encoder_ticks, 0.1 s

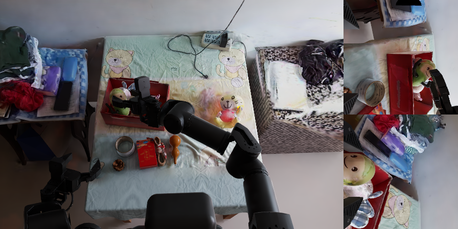R joints -66 -7 74 -68 -93 21 -26, 626 195 164, 60 59 -55, 48 -81 -34, 83. L joints 30 17 37 -149 15 64 -38, 370 332 134, 76 -25 -60, -29 -96 3, 108. Camera -3 18 1280, 43 -2 -90, -4 -100 1
1295,1963,2888,1276,988,2285,1749,83,2387,2237,2464,351,2217,2772,1619,108

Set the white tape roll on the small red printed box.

1305,1847,2864,1100,938,2334,1667,84,2387,2237,2464,351,2217,2772,1619,108
